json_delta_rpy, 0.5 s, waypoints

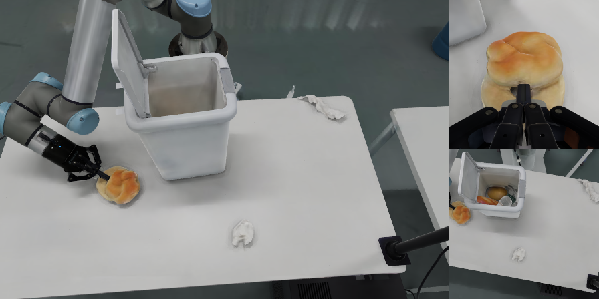R 632 11 40, -3 82 -56, 100 3 0, 0. Camera 797 476 864, -43 -19 -88, -42 91 1

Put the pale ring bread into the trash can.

{"arm": {"position": {"x": 2.0, "y": -17.9, "z": -0.1}, "rotation": {"roll": -0.1, "pitch": 0.0, "yaw": -0.1}}}
